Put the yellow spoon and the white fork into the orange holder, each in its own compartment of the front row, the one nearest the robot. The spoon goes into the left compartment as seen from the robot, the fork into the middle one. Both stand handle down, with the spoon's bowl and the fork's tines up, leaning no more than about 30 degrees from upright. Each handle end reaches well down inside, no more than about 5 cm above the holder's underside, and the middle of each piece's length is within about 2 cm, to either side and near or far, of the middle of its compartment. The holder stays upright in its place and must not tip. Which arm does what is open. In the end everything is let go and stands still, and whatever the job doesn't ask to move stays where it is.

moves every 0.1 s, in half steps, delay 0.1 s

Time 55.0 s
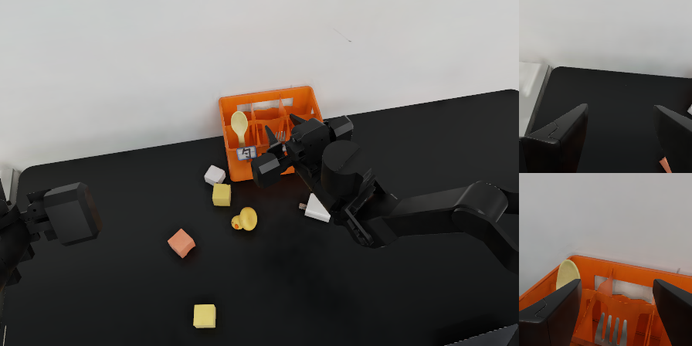C560 R509646355450512586586497550047 L429615300478561576596499529045

R511486483493502495500
R510484480489500494500
R512482479489500494500
R514486479489500494500
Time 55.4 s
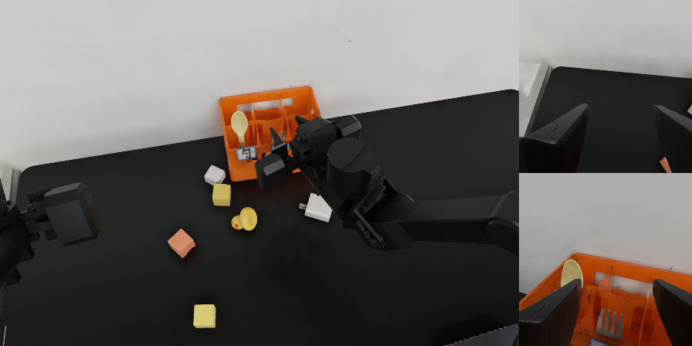C560 R511643352451518585587497550047 L429615300478561576596499529045

R509488486491502496500
R509490486489500494500
R510488482484500493500
R512484479480500492500
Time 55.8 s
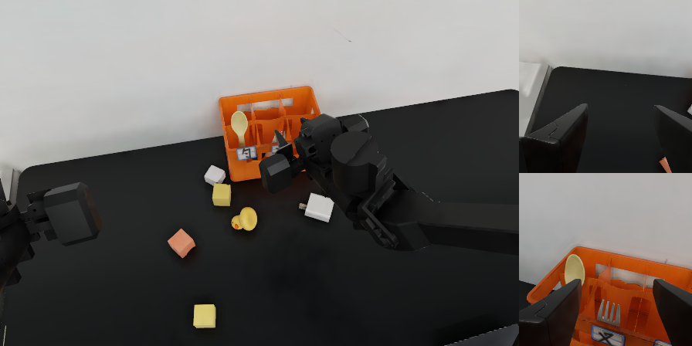C560 R513640348452526584587497550047 L429615300478561576596499529045

R511488483484502491500
R509486482484500491500
R512486481482500491500
R512484477480500490500
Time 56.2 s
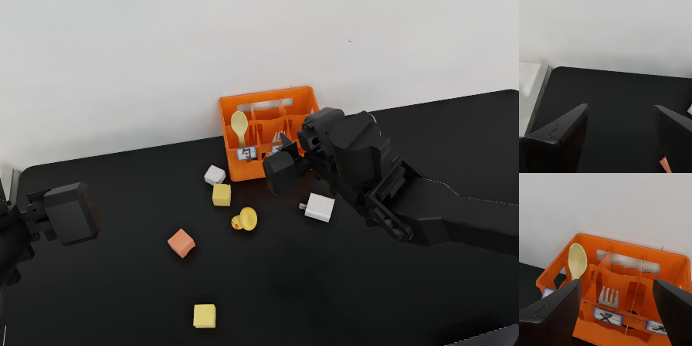C560 R515637344455539580587498550047 L429615300478561576596499529045

R511488483484500491500
R507494493493500495500
hold
hold
